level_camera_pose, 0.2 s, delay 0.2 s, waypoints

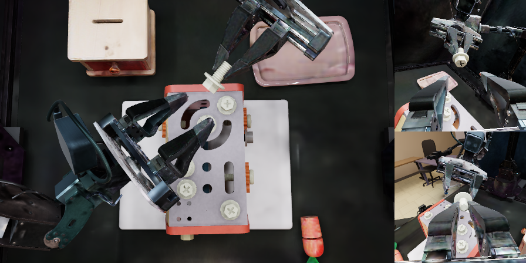R 32 397 127, -67 9 -74, -73 11 68, 12. L -11 411 75, 75 -2 66, 58 -48 -66, 48. Camera 698, -1 99 12, 100 1 0
R508599282433509426427511568012 L497603269575498566558452434048

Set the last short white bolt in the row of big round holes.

R508600281433503426427515567000 L497602270574498567558451435048
